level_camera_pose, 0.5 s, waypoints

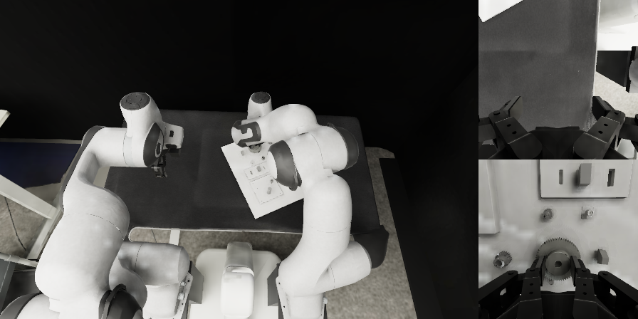R 81 1122 699, 0 100 1, -92 0 -40, 31. L -245 859 458, 0 100 1, -3 1 -100, 85. Camera 1177, 1 88 48, 100 -1 0
R520781425500600501408500460031 L439715364500600501497501400085

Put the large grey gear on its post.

R520785425501600499409500459000
